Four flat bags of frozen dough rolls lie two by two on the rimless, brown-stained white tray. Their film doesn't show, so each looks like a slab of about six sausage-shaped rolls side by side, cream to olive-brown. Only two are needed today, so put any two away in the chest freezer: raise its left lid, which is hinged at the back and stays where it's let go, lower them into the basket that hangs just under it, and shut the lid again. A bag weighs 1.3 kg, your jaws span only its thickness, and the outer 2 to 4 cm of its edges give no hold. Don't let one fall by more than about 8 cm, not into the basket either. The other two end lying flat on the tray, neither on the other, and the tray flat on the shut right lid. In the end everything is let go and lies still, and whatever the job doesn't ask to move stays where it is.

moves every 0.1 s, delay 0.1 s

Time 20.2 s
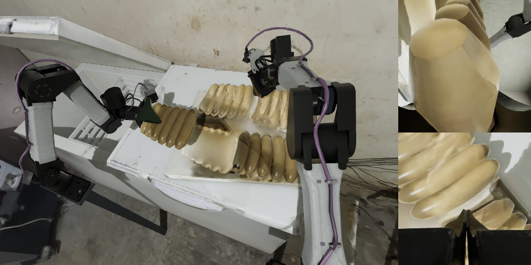C554 R524647394457569558581501559000 L440638361597508479509400501039

R502502500 L501502503
L501502502
hold
hold
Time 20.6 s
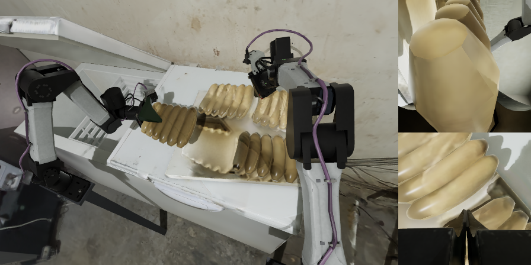C554 R525648394458570558582501558000 L440638362598509481509400501039

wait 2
R500505501 L491502506501496500490
R499510503 L483503512501492501490
R499518505 L471505520501486503490
R499527506 L461506526502481504490
R497530507 L454504531503478505490
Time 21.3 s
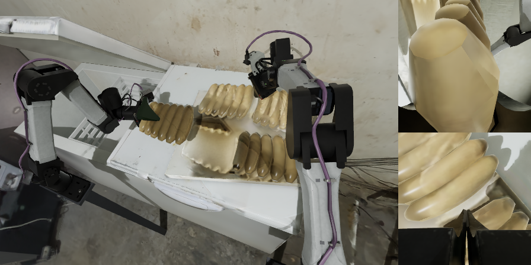C554 R525651395458570558582501558000 L435640366599511490511401504039

R494527509501499500500 L452498534505476504490
R489517511503499501500 L452494536507476504490
R484508513505499501500 L451495536506476505490
R479507512505499501500 L451498535505476506490
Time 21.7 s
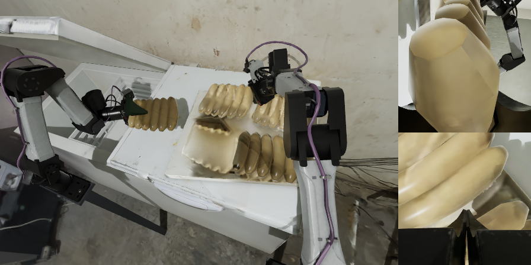C554 R524659396458570557582502558000 L420642380597516519515401506039

R477509511505499501500 L451500533503475507490
R474508509504498501500 L449502534502475507490
R474505508504498502500 L447502535501474506490
R467500505504495504500 L444501538501474505490
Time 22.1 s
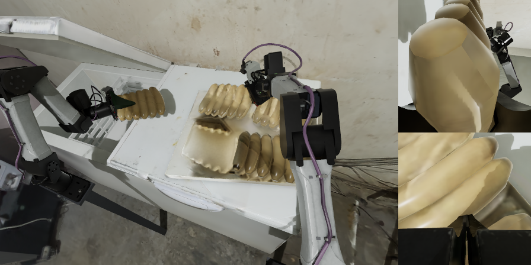C554 R521661398457568560582501557000 L405643393587520544519402507039

R460496504504493506500 L442498540502473504490
R448493502505490508500 L440494542503473504490
R437491500505487510500 L439490545504473503490
R439492501506488510500 L438486549506473502490
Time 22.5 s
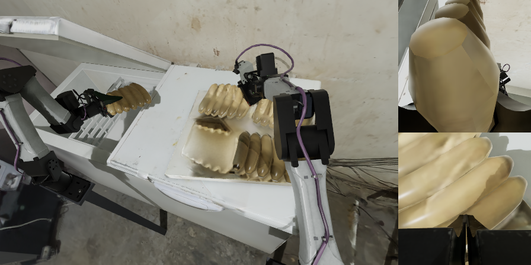C554 R514660399455565561581501559000 L383646408565526571520404517039

R433492503507488510500 L437481555508473502490
R426491504508488510500 L438480557508473502490
R420491505509487510500 L439484557507473501490
R415491505509487510500 L450499553505477501490
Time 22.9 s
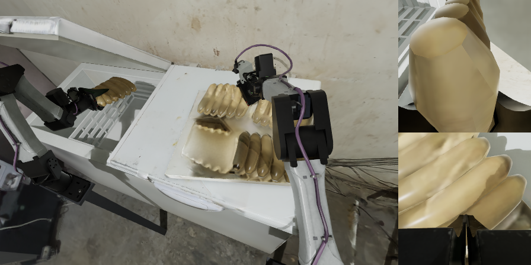C554 R513660400455564562582502558000 L362644424540526588518404520039

R413490503508486510500 L459515550502480501490
R413489503507486510500 L475535546499486501490
R412487502506486509500 L486546543498491502490
R411486502506486509500 L497551542499495502490
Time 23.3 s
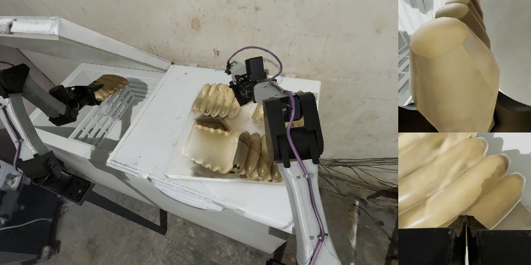C554 R505661403455561565582501557000 L349653439522529593516405525039

R411485500505486509500 L505550542501498502490
R412484499505486509500 L511545544504500502490
R414484497504486509500 L513540546506501502490
R419484495503486508500 L513537548509500502490
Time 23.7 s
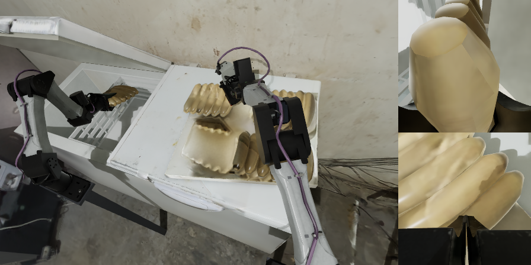C554 R496661406454560566582500558000 L350678449519538590516408536039

R423484494503486508500 L513535548510499502490
R429484492503486508500 L512534547510499502490
R433484490503487508500 L511533544509498501490
R437484489503487508500 L509529538510498500490
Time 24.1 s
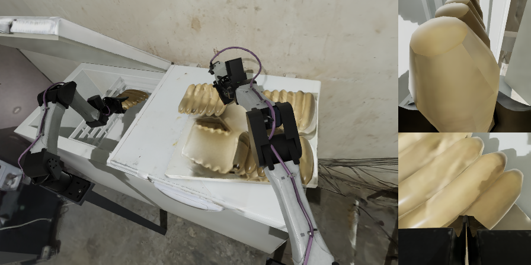C554 R491661408453559566581500558000 L354699461519538590518408535039

R439485489503487508500 L506525534511498499490
R453489492502490506500 L503520525512498499490
R466494494501493503500 L500516519512498498490
R483498495499497501500 L499522507506498499490
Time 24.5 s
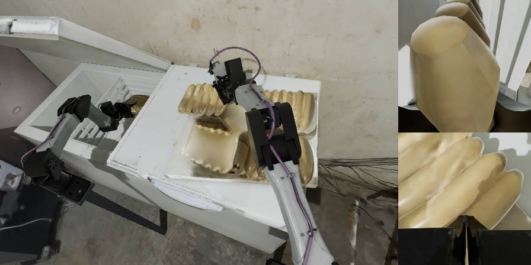C554 R490661408454559566582500558000 L357717466519537591517408534038

R501503495498500499500 L499530499501498499490
R499503495 L499513503502498500537
R498503495 L499496509505498500537
R493499495 L499480516508499501531
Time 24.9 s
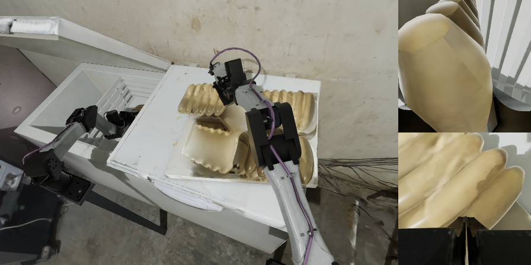C554 R491662407454560565582500557000 L357730463518541589515409538058

R493498496 L499490509504500502500
R493498496 L500495505
R493497496 L500495505
R495498497 L500495505
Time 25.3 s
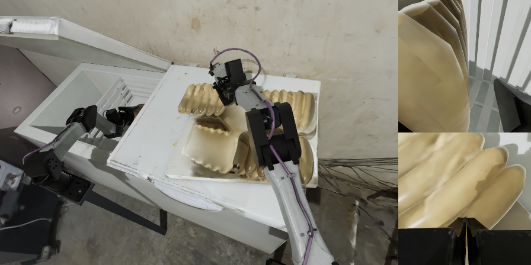C554 R491663407454561565582500557000 L356728465518537591514408535076

R496498497 L497505489493500504500
R496498497 L494517473484500505500
R497498497 L491530449473500507500
R497498497 L488541431464500509500
R497498497 L487545413457502510500
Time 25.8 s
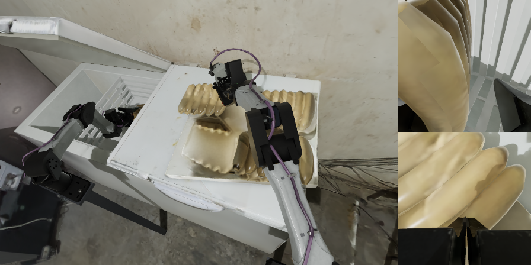C554 R491663407454560565582500557000 L356727460518545588517411542076

R497498497 L485549397451503511500
R497498498 L485530397453506508500
R497498498 L487509402458508505500
R497498498 L492490407463512501500
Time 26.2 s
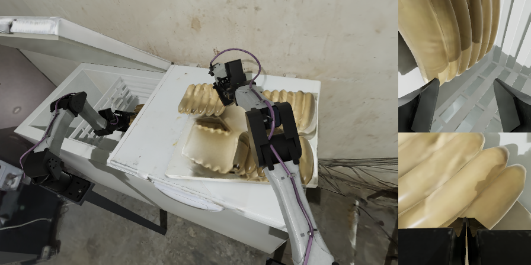C554 R491663407454560565582500557000 L353724448515563576526423558075

R497498498 L499488400464515496500
R498498499 L507487395464517491500
R498498500 L513485393465518487500
R499498500 L519481395466519484494
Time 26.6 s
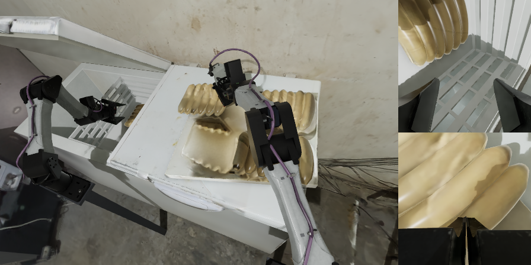C554 R491663406454561565582500558000 L348701445520563575533423555075

R499498500 L523477396468520482494
R499498501 L532480392468522482500
R500498501 L540485387468523481500
R499498501 L552493380467525481500
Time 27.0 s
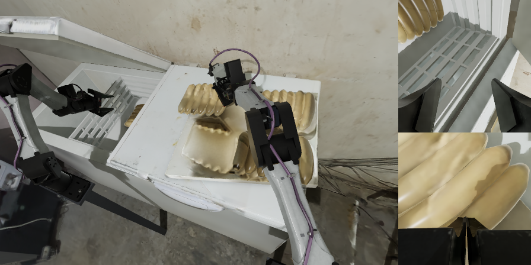C554 R490663406454561564582500558000 L348672437537558572539419544070

R500498502 L560497376467526481500
R500498502 L568504379468527482500
R500498502 L573507384468528482500
R500498502 L581513399471529483500
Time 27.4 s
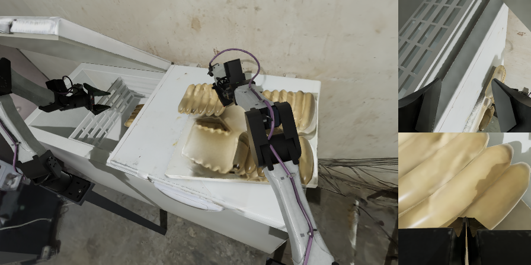C554 R490663406454562564582500558000 L360656423557553563543416531070

R500498502 L582517411472529484500
R500498502 L584524426474529484500
R500498502 L584527438476528486500
R499498502 L583530451477528486500
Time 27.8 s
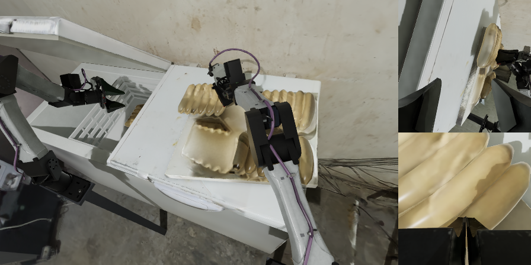C554 R490663406454562564582501558000 L387648413579543544543410511070

R500498502 L579536458476527488500
R500498502 L573544461476526491500
R500498502 L567549463476524494500
R500498502 L555555468477521497500
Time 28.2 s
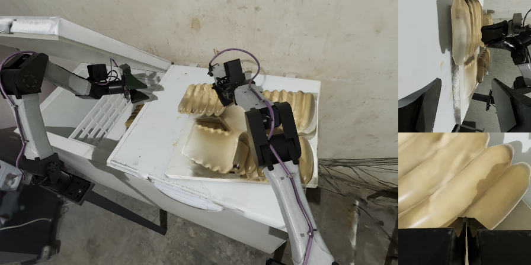C554 R490663406454562564581501558000 L418644414594527520530405488070

R500498502 L547557474479518499500
R500498502 L535550480483514500500
R500499502 L521556478480511504500
R500498502 L509553476478507507500
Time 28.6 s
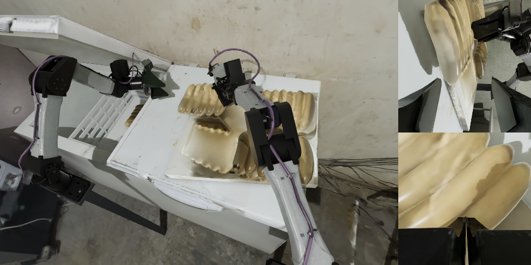C554 R490663406454562564581501558000 L436647416598517503517405475070

R500498502 L501547475476505508500
R500498502 L496544474475503509500
R500498502 L496544474475503510500
R500498502 L496544475476503510500
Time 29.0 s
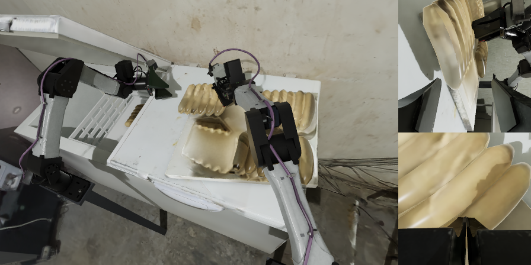C554 R490663406454562564581501558000 L438649416599515500515405473070

R500498502 L496544475476502510500
R500498502 L495543475476502510500
R500499502 L492541476476501511500
R500498502 L489538480476500511500
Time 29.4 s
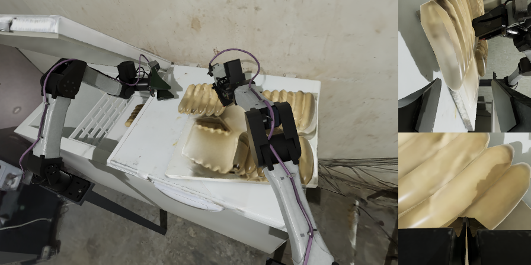C554 R490663406454562564581501558000 L440650414599515497514404474070

R500498502 L487533484478499510500
R500499502 L488525486481499508500
R500499502 L491519488485499507500
R500499502 L492515489487499506500
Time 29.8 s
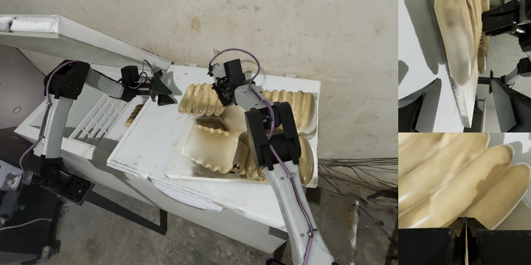C554 R490663406454562564581501558000 L440656412598519495518403483070

R500499502 L494511492489499505500
R500499502 L495508495492499504500
R500499502 L497505498494500503500
L498503499496500502500
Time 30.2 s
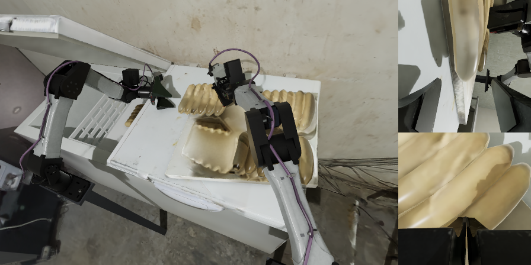C554 R490663406454562564581501558000 L438659409597522493521403491070

R500499502
R500499502
R500499501 L501498502
R500499501 L501498502
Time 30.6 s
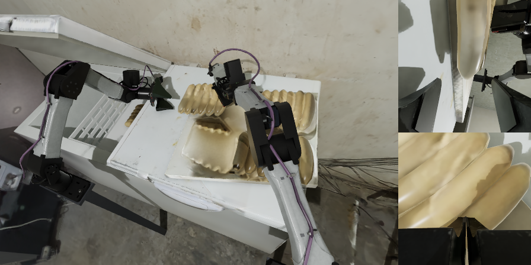C554 R490663406454562564581501558000 L438660408597523493523403496070

L501497502
L501497502
L501497502
L501497502
L501498502
R496500502 L509499505
R492500503 L517500508
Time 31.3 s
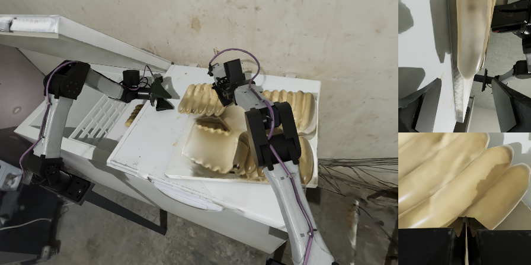C554 R490663406454561564581500558000 L438660408597523493523403495069

R478495502502497502500 L528503507
R463490500503493505500 L535507503498499501500
R444489496504488508500 L542508497496498502500
R427485493504485510500 L545507496496498502500
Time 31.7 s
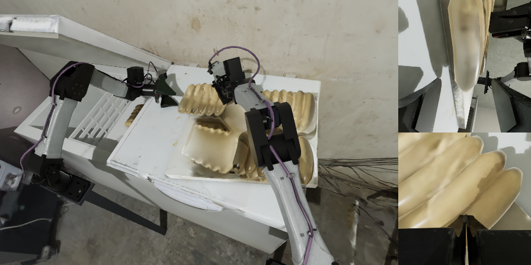C554 R490661408455560566582499557000 L445660412597522492521403491069

R426486492503486510500 L541504499498497501500
R427488490502486509500 L536503502499496500500
R438493486499488508500 L527503503499495500500
R450503483495489507500 L521502503499495500500
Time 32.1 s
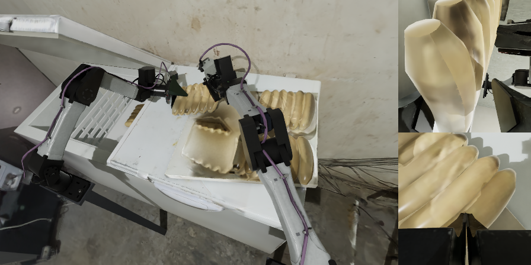C554 R482657411451554568580496560000 L455661410597523490522403493070

R461514480492491506500 L520494501502498499500
R462517477491490506500 L520494500504498498500
R476524477489494503500 L520494500504498498500
R490530480488497501500 L519494500504499498500
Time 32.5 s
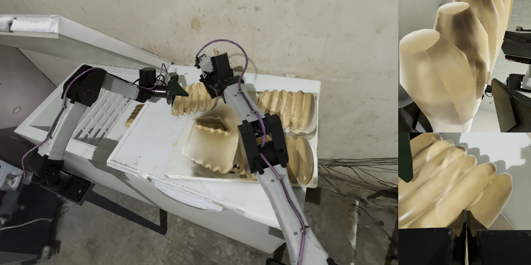C554 R479653413450551570579495560000 L456663411597524492524403498069

R508535480486501499500 L519494500504499498500
R525540481485504496500 L519494499504499498500
R522538480485504496500 L517495498504499499500
R518524485489503497500 L512495499503499498500
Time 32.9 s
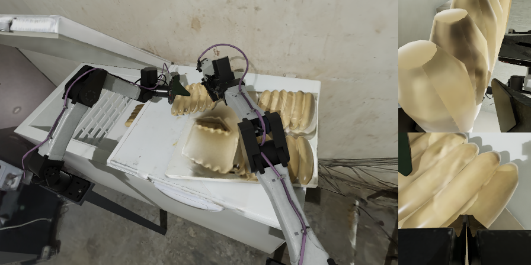C554 R480659411451555568580497560000 L458663411597524493524403497069

R513505492493502498500 L506494500503500498500
R513501493494503499500 L502495501
R512501493494503499500 L501495502
R512501493494503499500 L500495501
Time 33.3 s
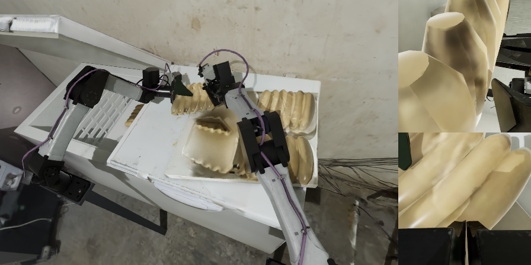C554 R480663409451557566580498560000 L461663411597524494524403496069

R512501494494502499500 L500496501
R511501494495502499500 L500496501
R509501495496502499500 L500496501
R506501496497501499500 L500497501
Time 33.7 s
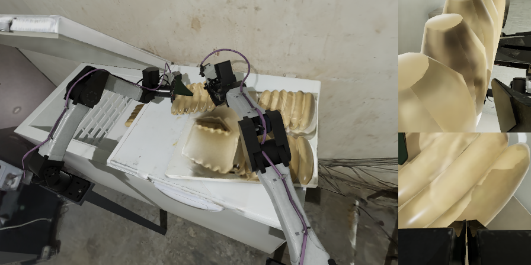C554 R482663408452559565580500560000 L461662411597524494524403495069

R501502498 L499497500
R499503499 L499498500
R498501500
R498500501
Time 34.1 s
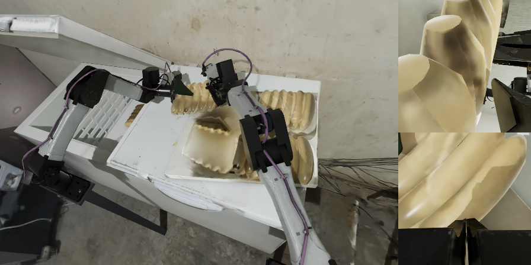C554 R484663407453561564581501559000 L461662411597524494523403495069

R498500501
R498500501
R498500501
R498500501
R498500501
hold
R500503500
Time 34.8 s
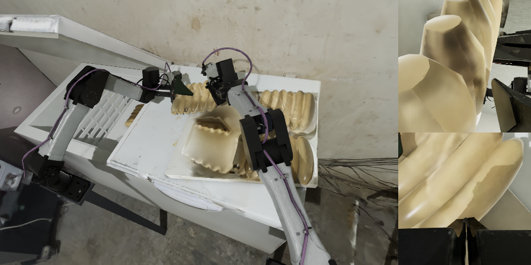C554 R484662408453561564581500559000 L461662411597523494523403495069

R500504500
R500504500
R500504500 L499499500500500500460
R500505499 L499500500500500500460
R500506499 L500499500500500500460
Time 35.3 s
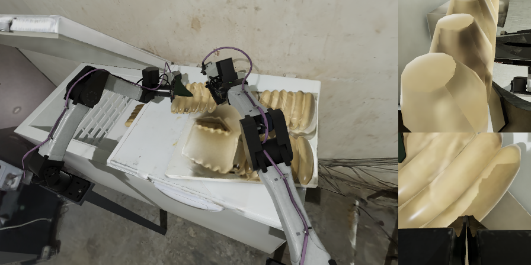C554 R484661408453560565581500559000 L461662411597523493523403496051

R500505499 L500501500502500500460
R501506499 L500501500502500500460
R500505499 L500501500502500500460
R500505499 L500501500502500500460
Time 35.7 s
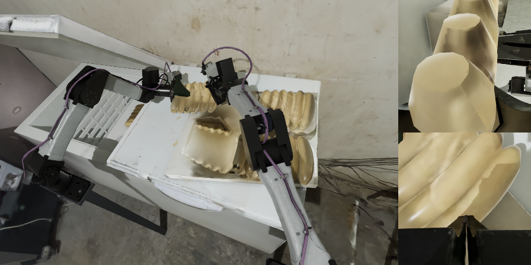C554 R484661408453560565581500559000 L461662411597523493523403496046

R507492489499500500514 L499489500501499497490
R514479478499501500509 L498477500499499494490
R522460464500502500520 L491457497498499490490
R500500500500500500512 L500500500500500500490
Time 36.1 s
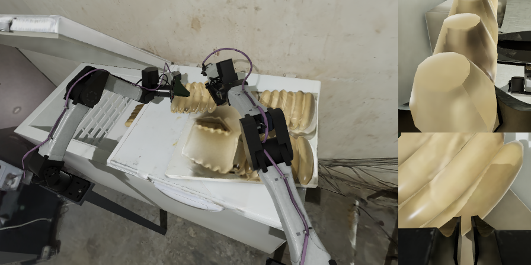C554 R484662407453561564581500559012 L460661411598521494521402497045

R500500500500500500509 L500500500500500500490
R498506512 L501500501500501500460
R504527492494500499500 L500501502500500500460
R503529490493500499500 L500501502500500500460
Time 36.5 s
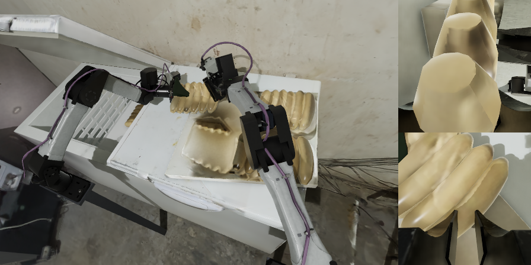C554 R484656409453557567581498559022 L460660410598521494520402498042

R503528490494500499500 L500501502
R503526491494500499500 L500501502
R503525491494500499500 L500501502
R502520494496500499500 L500501502
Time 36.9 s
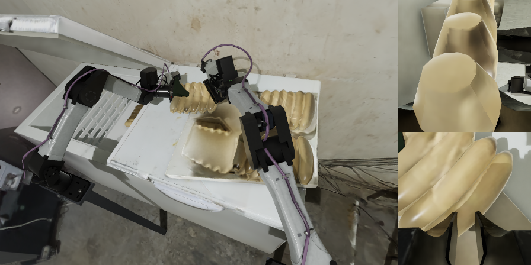C554 R484658408453559566581499559022 L460660410598521494520402498042

R502515495497500499500 L500501502
R501509496 L500501502
R501504499 L500502501
L499502501
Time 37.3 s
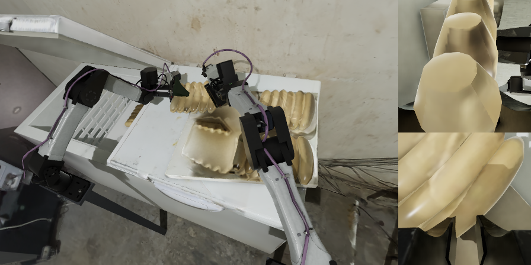C554 R484663407453561564581500559022 L460660410598520494520402497041

L499502501
L499502501
R502496499500501500500
R504493499
R508484495499503500508 L500497501
R512475491498505499508 L501492501500499499490
R519462485497507499514 L502481502499499497490
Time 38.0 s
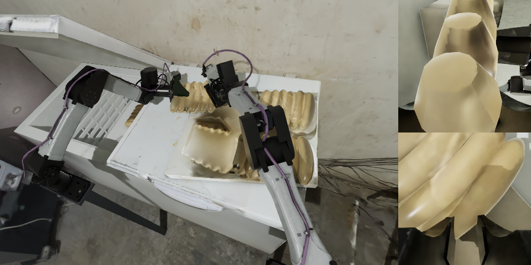C554 R484663406453561564581500559027 L460660410598520494520402497041

R524449482498509499509 L503469503498499495490
R529436478500511500516 L502454504497499492490
R531423478503512501511 L501440504497499491490
R530412476507513501518 L498429501497499491462
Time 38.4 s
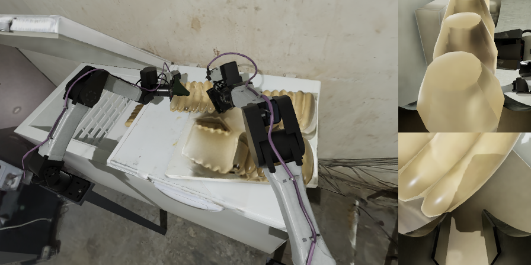C554 R491662395460569560584503553045 L460659410598519494519402498039

R528407474510513502512 L496415498497499490462
R527413469511512502517 L489408493498499490462
R527421466511512502511 L485403490500499490490
R526433465511512502515 L485404491503499489490
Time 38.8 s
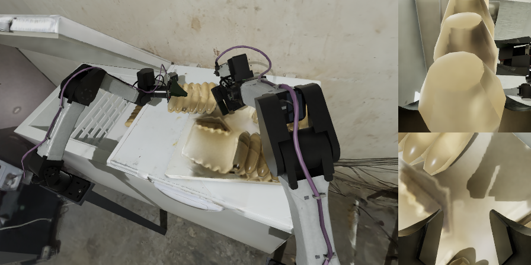C554 R500647381467572562590503544067 L457657407598520496521402505038

R525441464510512502509 L488405494506499487490
R522448468510510502512 L496409500508500486490
R519452473511509502507 L502410504510501485490
R514457483511508502506 L505412507511502484490
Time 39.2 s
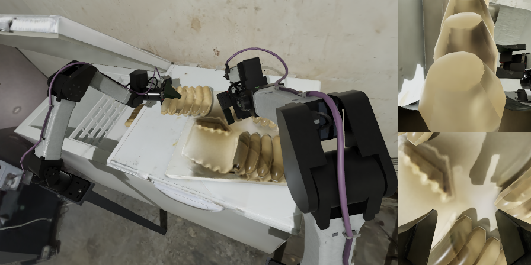C554 R508639365473572564593502536082 L452655403597524498524403511038

R511461491511507502500 L505412507511502484490
R506463501511505502500 L505412507511502484490
R504465506510504502500 L505412507511502484490
R503466508510503502500 L505413508512503484490
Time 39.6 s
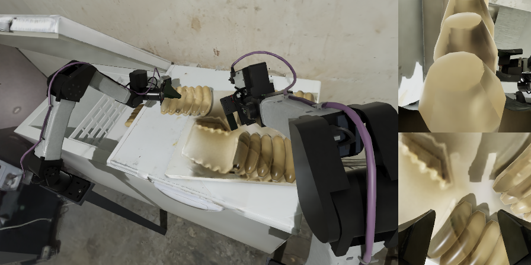C554 R510637359476572565595501533086 L452654403597524498524404513038

R503465509510503502500 L506418508514503485490
R502465509510502502500 L505426506514503486490
R503465508510502502500 L505440504513503488490
R502468508510502502500 L504456502511502491490
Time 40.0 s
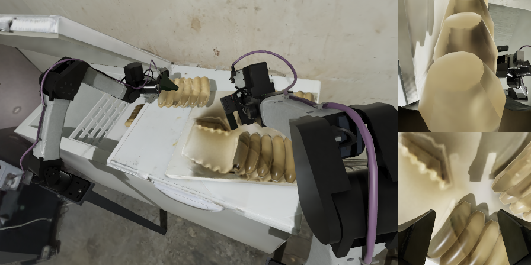C554 R511636359477571567595501532086 L453642404599517498517402510038

R501476506508502501500 L504474502508501494490
R500489503504501501500 L503489504505499497490
L503499505502497500490
R500506498 L503503507501496501490
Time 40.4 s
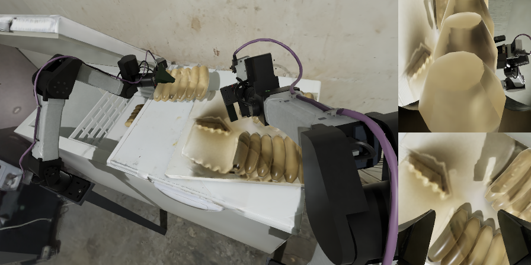C554 R511627362477564573595500530086 L453632403599510494510400501038

R500505498 L503503507501496501490
R500504499 L502503507501496501490
R500504499 L502503507501496501490
R500504499 L502503505
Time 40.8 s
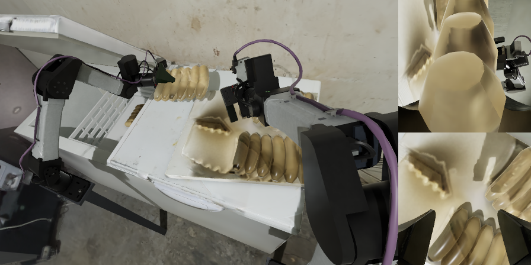C554 R511628362477564573595500530086 L453632404599510496510400501038

R500504499 L501502504
R499504499 L500502502
R499503499
R500503499
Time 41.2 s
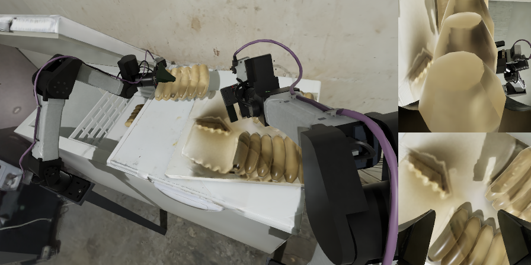C554 R511628362477564573595500530086 L453632405599510498510401501038

R500503499
R500503499
R500503499
R500503499 L492503498499498501490
